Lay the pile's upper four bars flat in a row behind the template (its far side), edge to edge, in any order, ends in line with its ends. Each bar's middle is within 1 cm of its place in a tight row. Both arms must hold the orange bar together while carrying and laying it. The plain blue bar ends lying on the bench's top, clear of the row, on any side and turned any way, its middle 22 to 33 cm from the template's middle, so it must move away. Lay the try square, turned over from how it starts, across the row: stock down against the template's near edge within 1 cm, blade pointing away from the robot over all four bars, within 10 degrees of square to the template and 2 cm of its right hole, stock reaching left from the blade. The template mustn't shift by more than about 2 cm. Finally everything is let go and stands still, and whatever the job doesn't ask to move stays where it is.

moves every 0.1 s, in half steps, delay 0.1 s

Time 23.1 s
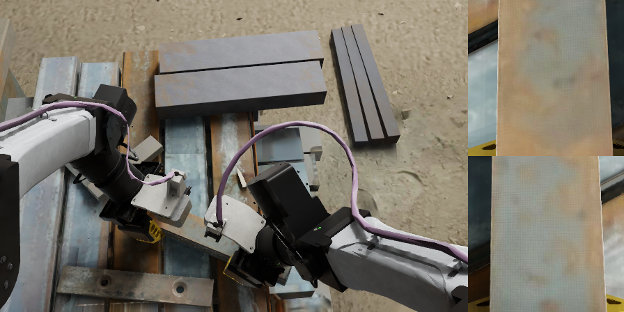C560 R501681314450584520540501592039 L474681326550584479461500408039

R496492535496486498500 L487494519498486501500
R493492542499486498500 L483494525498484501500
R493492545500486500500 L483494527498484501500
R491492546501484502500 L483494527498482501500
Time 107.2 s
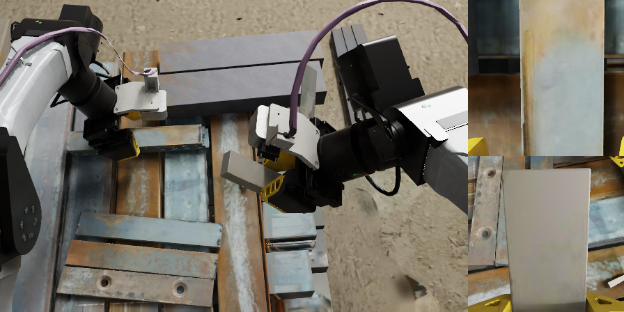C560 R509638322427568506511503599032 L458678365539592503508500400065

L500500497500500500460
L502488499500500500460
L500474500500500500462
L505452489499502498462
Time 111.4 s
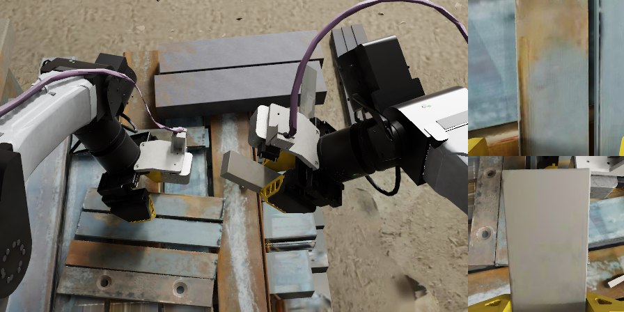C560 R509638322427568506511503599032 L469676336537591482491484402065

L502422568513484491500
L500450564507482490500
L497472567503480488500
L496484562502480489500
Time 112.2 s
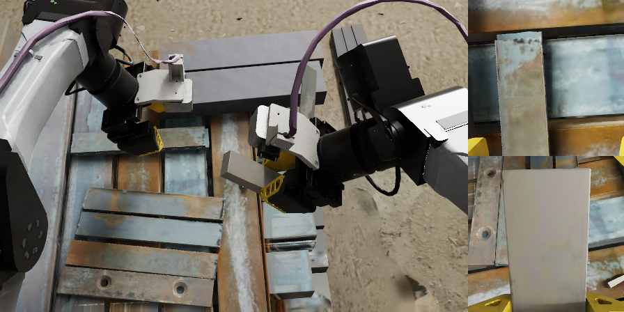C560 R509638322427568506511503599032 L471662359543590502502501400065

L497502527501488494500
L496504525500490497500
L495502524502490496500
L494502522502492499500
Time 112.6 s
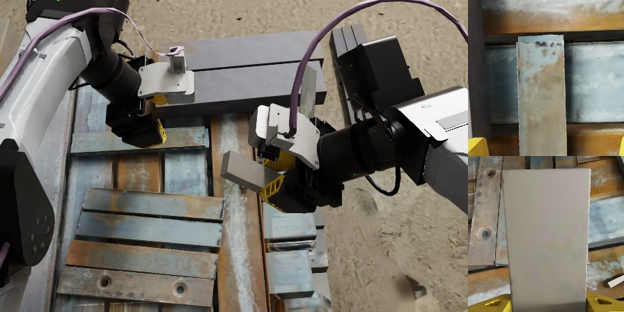C560 R509638322427568506511503599032 L472663362544590504506502400065

L493506515501494502500
L492512513502494503500
L491510509
L493508508
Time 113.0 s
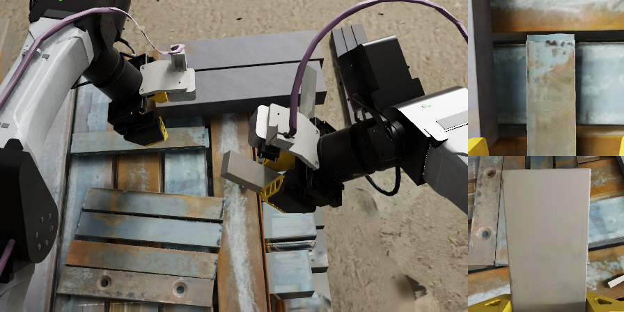C560 R509638322427568506511503599032 L471664364543590505507502400065

L493504508
L493502508
L495502506
L495502506
L495502506
L495502506
L495502506
L495502506
L495502506
L495502506
L495502504
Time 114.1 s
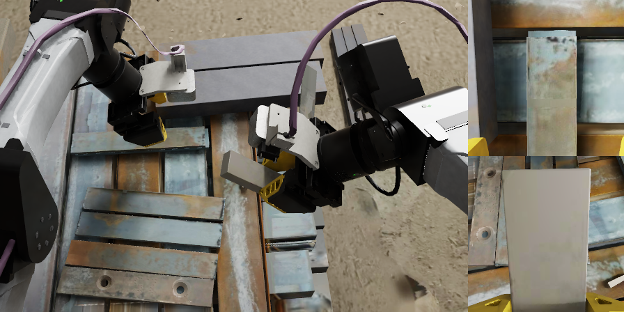C560 R509638322427568506511503599032 L471664364542590505508502400065

L497502502
L497500502
L495494504
L497494502
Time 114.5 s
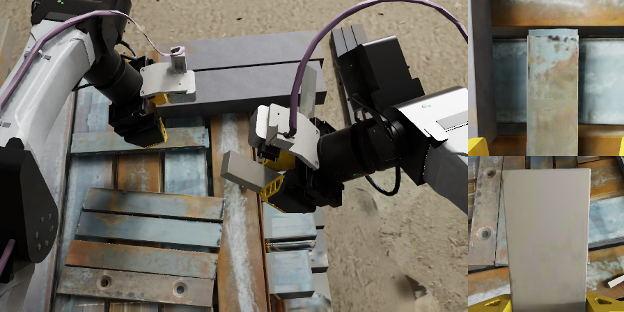C560 R509638322427568506511503599032 L471665364542590505509502400065

L497494502
L497496502
L497494502
L497494502
L497494502
L497496502
L497494502
L497494502
L497494502
L483504500500500497500
L468512501498502494500
L453528500497502492500
L450530502499504491500
L456538497497506492500
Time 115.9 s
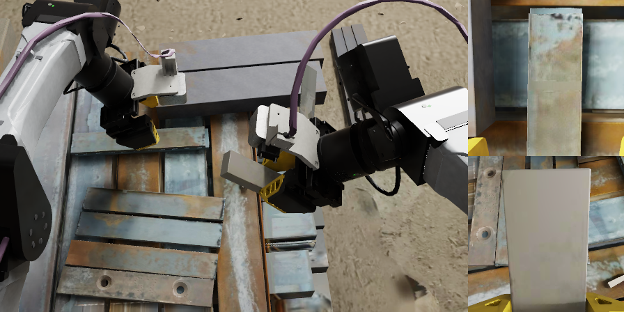C560 R509638322427568506511503599032 L466668364542590505510500401065

L474530499499508491500
L492530499498508494500
L499532496498508497500
L501530494499506498500
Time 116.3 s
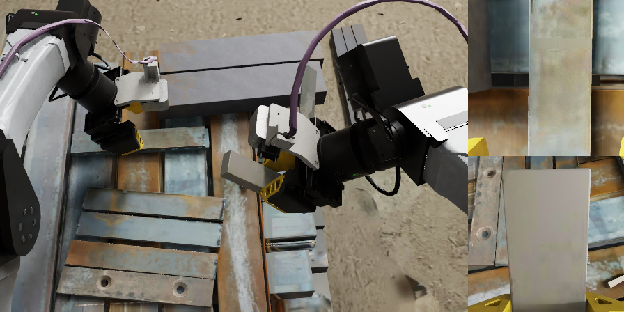C560 R509638322427568506511503599032 L461673365543590503509499400065

L499528496
L499524498500504500500
L497520502
L497520502501504502500
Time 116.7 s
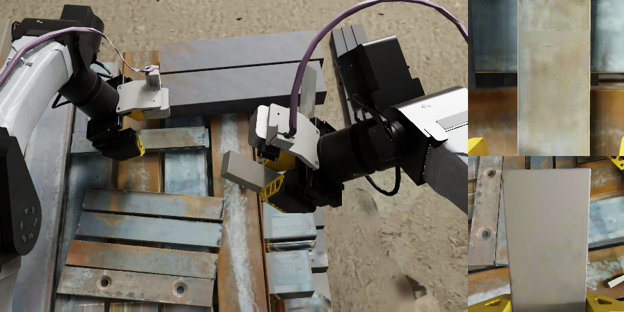C560 R509638322427568506511503599032 L461676364543590502509498400065

L496524498
L498524497
L498518497
L498512497
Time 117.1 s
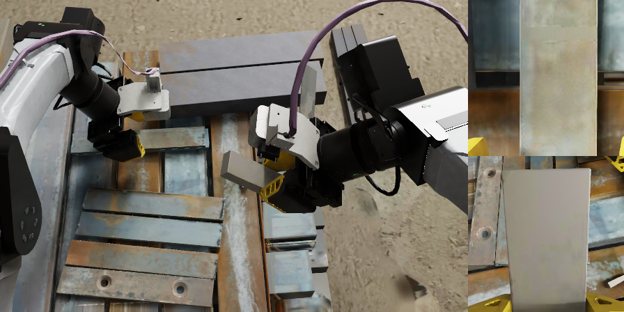C560 R509638322427568506511503599032 L460678364542591502508499400065

L498510497
L498508497
L499508496
L499508496
L499508496
L499508496
L499508496
L499508496
L499508496
L499508496
L499508496
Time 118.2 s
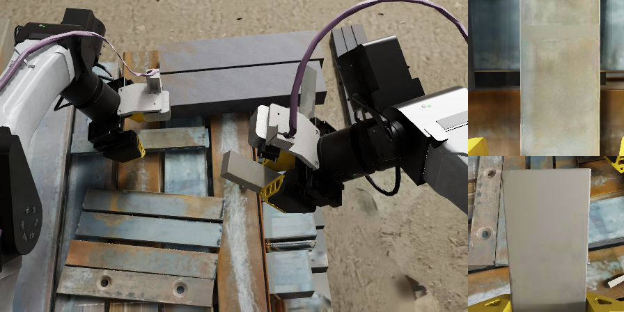C560 R509638322427568506511503599032 L460679364542591502508499400065

L499506496
L498506497
L499504498
L499504498
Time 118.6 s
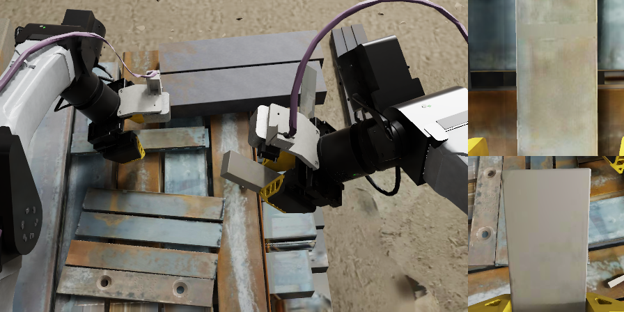C560 R509638322427568506511503599032 L460679364542591502507499400065

L499504498
L499504498
L499504498
L499504498
L499504498
L499504498
L499504498
L499504498498500501460
L499504498498500501460
L499490498498500501460
L500478500498500501462
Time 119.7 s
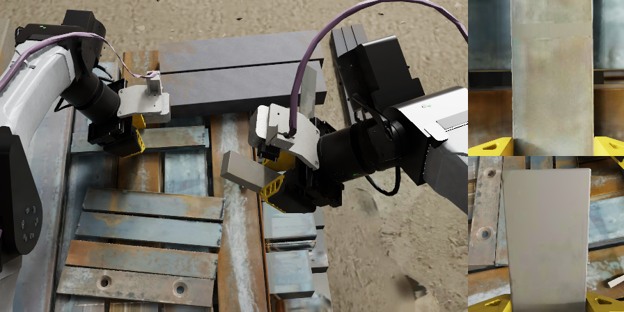C560 R509638322427568506511503599032 L460679364542591502507499400039

L506456488497502500462
L512434476494506499462
L527432453491512494490
L540432436490516490490
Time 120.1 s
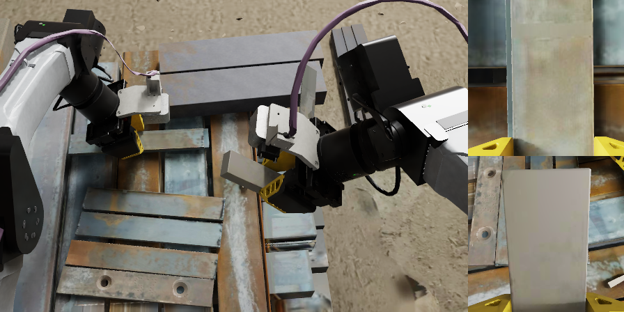C560 R509638322427568506511503599032 L460678362541591498507495400039

L546438434491518487490
L553444430492518486490
L550446439495518486490
L547452446498514487490
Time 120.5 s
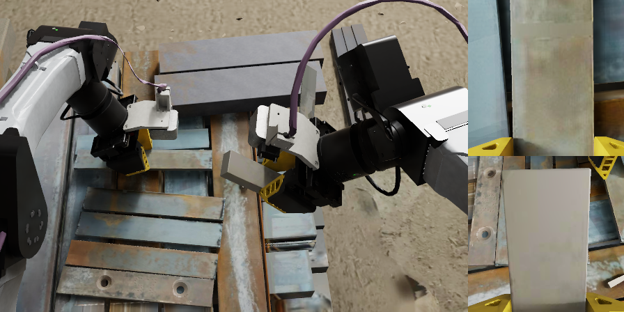C560 R509638322427568506511503599032 L464679352541590486499485401039

L540462466502510489490
L531466482504508492490
L524470495508506494490
L519476496506504495490
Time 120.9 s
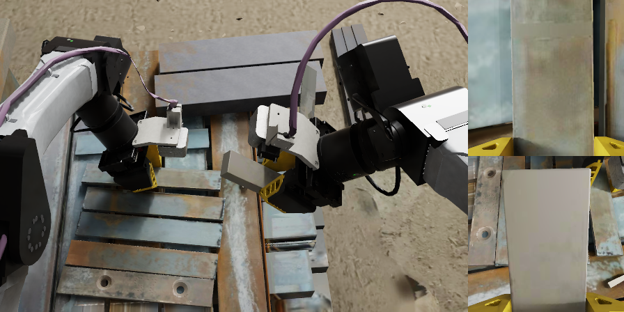C560 R509638322427568506511503599032 L468680346541589480494481402039

L516482495508504497490
L516488495506504498490
L516494495504504499490
L516496495
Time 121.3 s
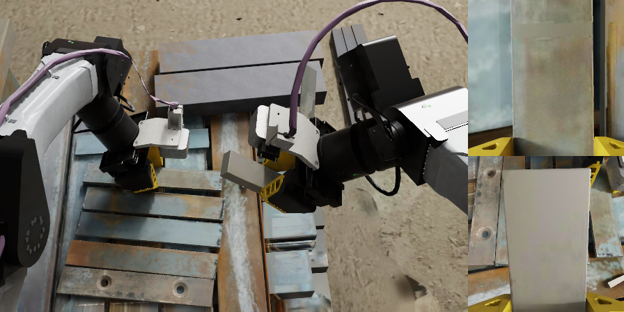C560 R509638322427568506511503599032 L468680346541589481493483402039

L515500497
L515504497
L515504497
L515502497
L515502497
L515502497
L515502497
L515502497
L515502497
L515502497
L516502495
L518502494
L522500494
L526498491
L527498490
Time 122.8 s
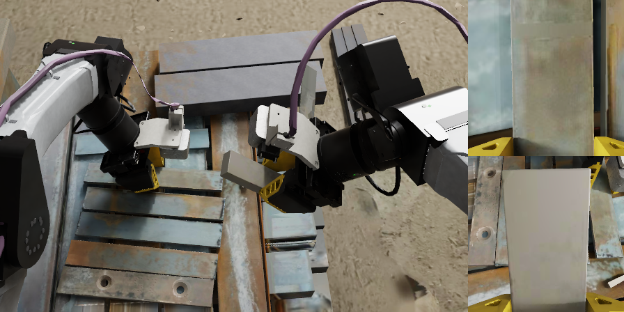C560 R509638322427568506511503599032 L468680346541590482493484402039

L525496490
L521498487500502500515
L516498488500500500515
L515498487498500501514
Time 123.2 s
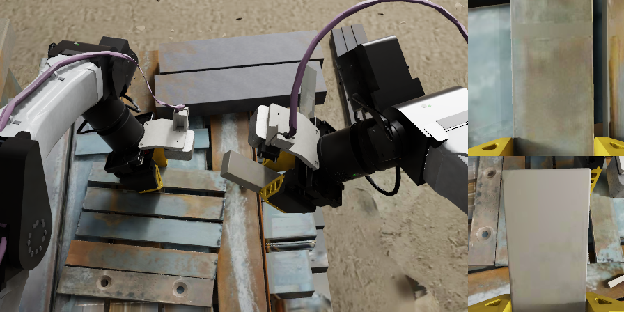C560 R509638322427568506511503599032 L470680346541590483492485402046

L513494491
L507494482
L503496473
L503496473
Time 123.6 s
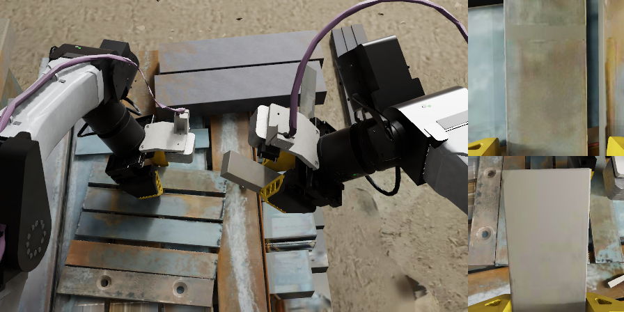C560 R509638322427568506511503599032 L470681345541590483492485401053

L500494473
L500494476
L496494471
L493494470
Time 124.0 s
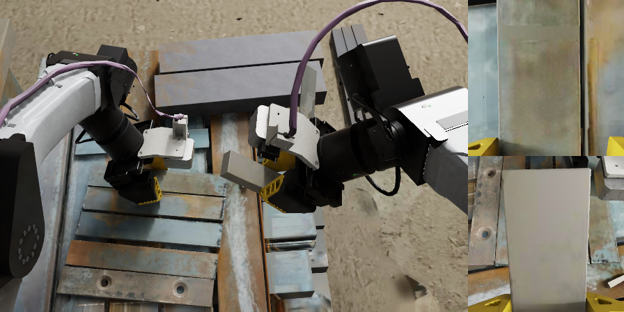C560 R509638322427568506511503599032 L470681343541590484492486401053

L494494475
L494494475
L491494474
L491494474
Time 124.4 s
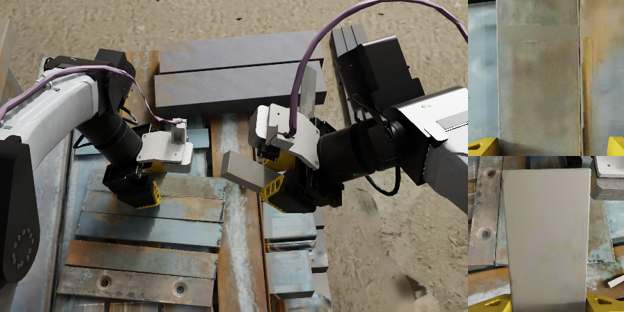C560 R509638322427568506511503599032 L470681341542590485492487401053

L492494476495502504500
L494494478495502504500
L494494478494502505500
L494494478494502505500
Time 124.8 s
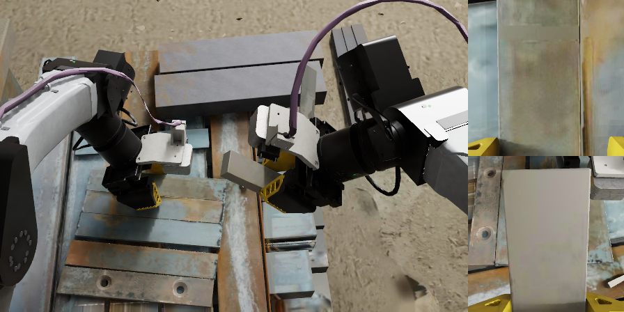C560 R509638322427568506511503599032 L470681341542590485492487401053

L494494478494502505500
L492494479494502505500
L492494479494502505500
L494494478494502505500
L494494478494502505500
L492494479494502505500
L492494479494502505500
L492494479494502505500
L494494478494502505500
L494494478494502505500
L492494479494502505500
L492494479494500505500
L493492480494500505500
L493492480494500505500
L494490482494500505500
L493490483494500505500
L493490483494502505500
L493490483494500505500
L493490483494500505500
L493490483494500505500
L493490483494500505500
L493490483494500505500
L493490483494500505500
L495490484494500502500
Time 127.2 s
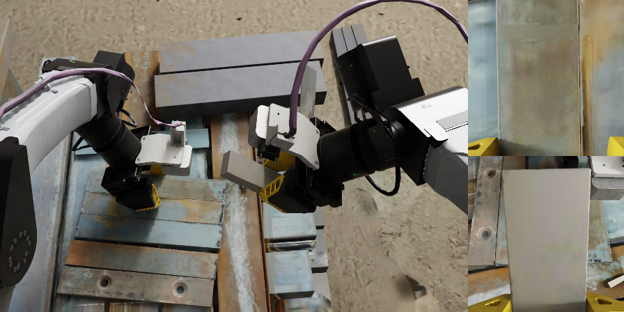C560 R509638322427568506511503599032 L469681340541590485492487401053

L495490486
L499492491
L502492496
L503492498
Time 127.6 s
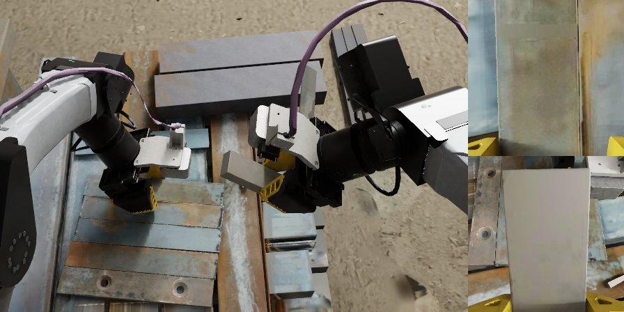C560 R509638322427568506511503599032 L469680339539590482492485402053

L503492498
L503492498
L503494498
L504494499
L504492499
L504494499
L504492499
L504494499
L504492499
L503494500
L503494500
L504494499
L504490505500500497510
L503488510500500497510
R492506493499500496490 L503462520503500498506
R482512486500500493490 L505440534505500496500
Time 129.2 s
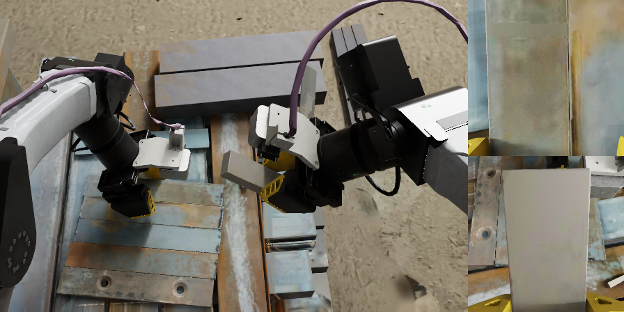C560 R509638322427568506511503599032 L468679337538590480492482402063

R464524472499500486490 L499420533508498494500
R451536464499500478490 L492416526510496493500
R453540463500502476490 L482426513510494493500
R452542465501506474490 L468418511516490491500
